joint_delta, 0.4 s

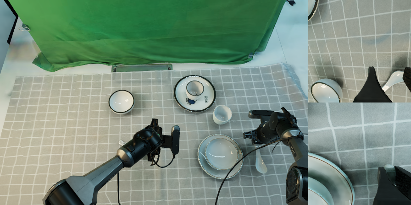R joints -11 103 -59 -2 45 -9, 310 -348 43, 1 1 -100, -4 -100 -1, 16. L joints -45 98 -72 14 54 45, 290 56 117, 28 -5 -96, -95 11 -29, 44. Camera 30 37 971, 44 2 -90, 1 -100 -2

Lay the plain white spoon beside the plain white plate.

R495526523494454489484 L503499503499510502501
